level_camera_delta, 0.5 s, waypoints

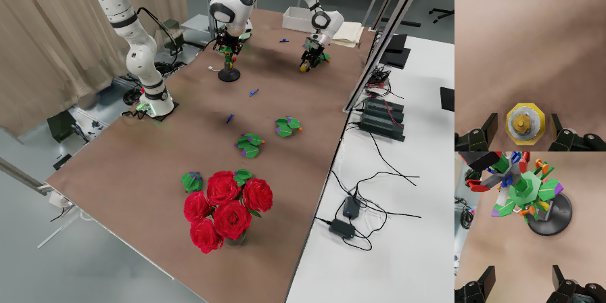R -25 610 1160, -26 87 43, 88 39 -26, 74. L 518 846 1353, -45 87 -21, -42 0 91, 68. Camera 866, -2 80 60, 100 3 0

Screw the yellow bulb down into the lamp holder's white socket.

R500500500500500500501 L499499501500500501460
